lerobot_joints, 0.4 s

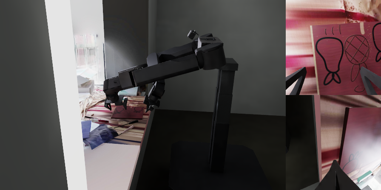R joints -67 12 114 -102 -37 -12 84, 355 -1 25, 43 -14 -89, 90 11 42, 0. L joints 73 -3 -103 25 62 -64 -27, 541 6 33, -12 -42 -90, -99 3 12, 100. Camera 158 1499 686, 14 -93 -34, -99 -15 0
{"right_j1.pos": -66.6, "right_j2.pos": 11.9, "right_j3.pos": 113.6, "right_j4.pos": -102.0, "right_j5.pos": -37.5, "right_j6.pos": -12.1, "right_j7.pos": 83.6, "right_grip.pos": 0, "left_j1.pos": 72.6, "left_j2.pos": -2.7, "left_j3.pos": -102.9, "left_j4.pos": 25.4, "left_j5.pos": 62.5, "left_j6.pos": -64.3, "left_j7.pos": -27.4, "left_grip.pos": 100}

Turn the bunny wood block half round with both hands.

{"right_j1.pos": -66.8, "right_j2.pos": 12.6, "right_j3.pos": 115.1, "right_j4.pos": -101.9, "right_j5.pos": -36.9, "right_j6.pos": -10.7, "right_j7.pos": 81.1, "right_grip.pos": 0, "left_j1.pos": 71.7, "left_j2.pos": -3.7, "left_j3.pos": -102.5, "left_j4.pos": 26.7, "left_j5.pos": 64.1, "left_j6.pos": -62.2, "left_j7.pos": -29.2, "left_grip.pos": 100}
